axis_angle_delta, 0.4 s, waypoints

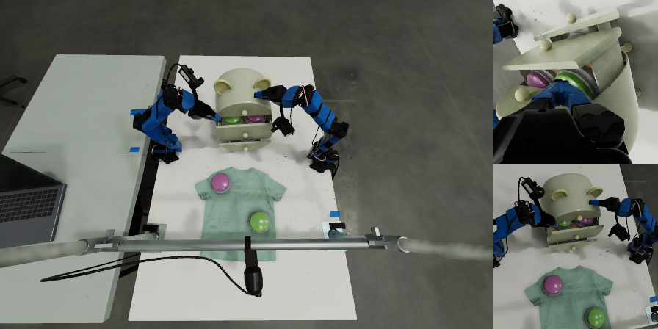R 121 -49 239, 34 81 -47, -32 57 76, 0. L 52 106 197, 13 -63 -76, 25 77 -59, 0. Camera -275 -21 671, 33 1 -94, 6 -100 1

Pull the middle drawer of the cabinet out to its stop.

right position: 0.0 0.1 -1.1; rotation: -0.93 0.38 0.02 0.4
left position: 0.6 -0.6 -2.1; rotation: 0.98 0.21 -0.01 0.1
